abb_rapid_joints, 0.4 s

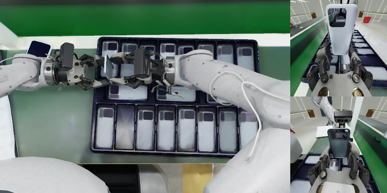R joints 2 -42 -46 -84 -44 -29 -60, 367 -85 200, 2 100 -1, 100 -2 2, 52. L joints 30 -62 5 -70 53 -31 41, 368 -67 163, 0 -100 0, -100 0 0, 51. Camera 151 -196 900, 19 3 -98, 0 -100 -3
T_ROB_R: MoveAbsJ [1.9,-42.0,-45.6,-84.0,-44.1,-29.0,-60.1], vmax, fine, tool0;
T_ROB_R: g_MoveTo 52.1;
T_ROB_L: MoveAbsJ [30.4,-61.8,4.5,-70.4,52.7,-31.0,41.0], vmax, fine, tool0;
T_ROB_L: g_MoveTo 51.2;

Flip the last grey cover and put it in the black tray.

T_ROB_R: MoveAbsJ [2.3,-42.0,-45.6,-84.4,-43.9,-29.2,-59.6], vmax, fine, tool0;
T_ROB_R: g_MoveTo 43.0;
T_ROB_L: MoveAbsJ [30.4,-61.9,4.5,-70.3,52.7,-31.0,40.9], vmax, fine, tool0;
T_ROB_L: g_MoveTo 66.1;
